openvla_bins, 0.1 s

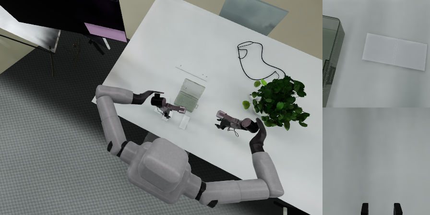R 405 107 1181, -42 1 91, 46 -86 21, 32. L 64 43 1253, 33 33 89, -26 93 -25, 45. Camera 1271, 0 -24 -97

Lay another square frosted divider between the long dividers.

128 128 128 128 128 128 117 138 137 128 128 131 138 147
